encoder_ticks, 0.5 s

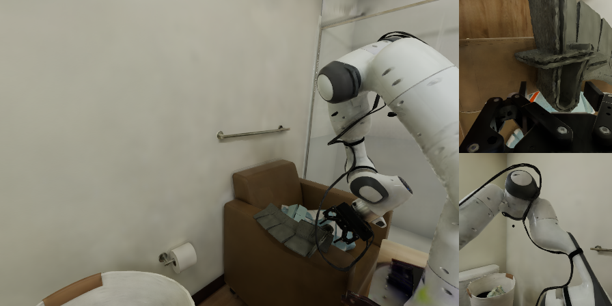R joints -12 40 -38 -143 120 126 -55, 310 -318 -66, 60 1 -80, 79 -16 60, 80. Camera 131 530 458, 64 -73 -24, -75 -66 1
1909,2508,1621,418,3417,3477,1423,80

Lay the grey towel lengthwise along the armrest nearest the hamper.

1933,2431,1552,360,3349,3487,1430,80
